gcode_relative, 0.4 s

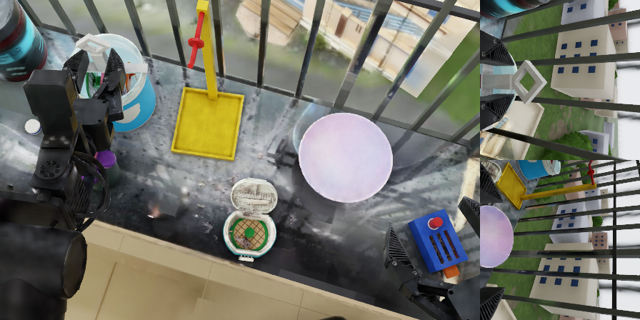R 262 -224 211, 95 14 -29, 14 -99 -1, 99. L 589 160 162, 90 -22 -39, -24 -97 -1, 37. Camera 174 34 891, 28 -6 -96, -21 -98 0

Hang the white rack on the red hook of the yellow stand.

T1 G91 G1 X0.0 Y0.0 Z0.0 A0.0 B0.0 C0.0 S27.8
T2 G91 G1 X0.0 Y-0.3 Z0.1 A-0.1 B-0.4 C0.0 S0.0
